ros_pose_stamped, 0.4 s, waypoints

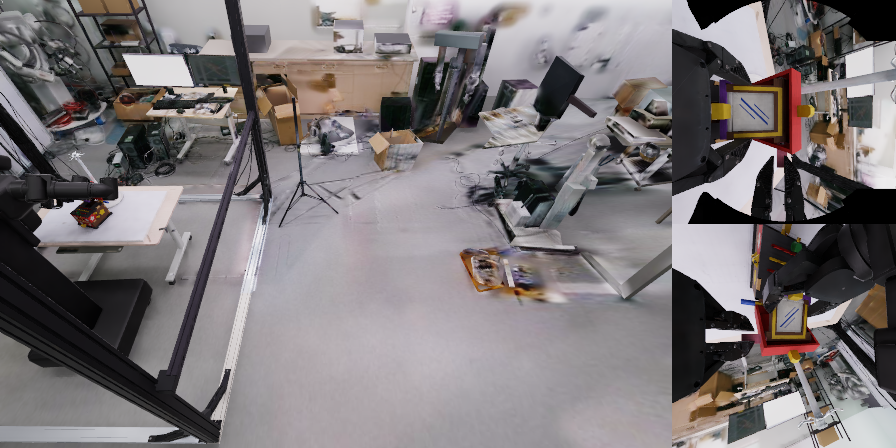R 424 -127 257, 75 32 -58, 65 -19 74, 20. L 419 -23 200, 80 -23 -55, -28 -96 0, 98. Camera -1253 -1711 1713, 67 -1 -74, -2 -100 0
right_pose: {position: {x: 0.4241, y: -0.1272, z: 0.2568}, orientation: {x: 0.639, y: 0.615, z: 0.430, w: 0.165}}
right_gripper: {position: 0.0198}
left_pose: {position: {x: 0.4188, y: -0.0225, z: 0.1997}, orientation: {x: 0.872, y: -0.125, z: 0.469, w: 0.065}}
left_gripper: {position: 0.0976}

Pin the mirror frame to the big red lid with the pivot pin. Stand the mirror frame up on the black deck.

right_pose: {position: {x: 0.4285, y: -0.1287, z: 0.2609}, orientation: {x: 0.705, y: 0.611, z: 0.356, w: 0.043}}
right_gripper: {position: 0.0000}
left_pose: {position: {x: 0.4188, y: -0.0227, z: 0.1998}, orientation: {x: 0.872, y: -0.125, z: 0.469, w: 0.066}}
left_gripper: {position: 0.0561}
